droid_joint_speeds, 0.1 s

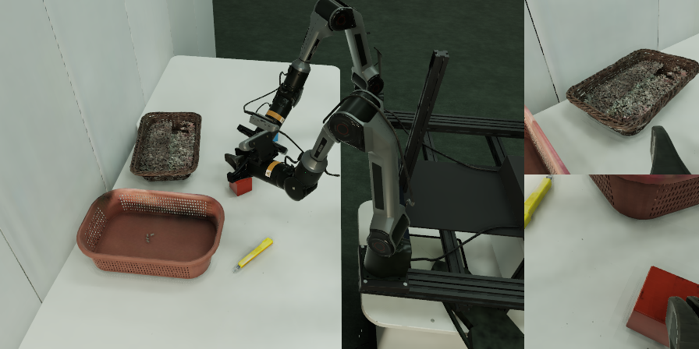R joints 30 113 -43 -41 -35 10, 337 -17 91, 44 70 -56, 88 -47 9, 4. L joints -27 106 -29 11 -61 2, 366 74 186, 78 -60 -20, -62 -78 -7, 30. Camera 215 966 968, 6 -73 -69, -100 -9 1

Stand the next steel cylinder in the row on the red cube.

[-0.18, 0.41, -0.19, -0.22, -0.65, -0.03, 0.99, -0.41, 0.18, 0.06, -0.49, 0.00, 0.03, 0.70]
